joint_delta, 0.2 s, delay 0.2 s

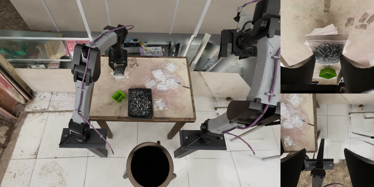R joints -12 85 111 -87 -5 -11, 276 -348 319, 50 -1 -87, 1 -100 1, 87. L joints -19 131 110 -67 0 -23, 392 151 46, 3 -1 -100, 7 -100 1, 55. Camera -188 32 868, 45 -1 -89, 1 -100 2

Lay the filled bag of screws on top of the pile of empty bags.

L493526489503501495459
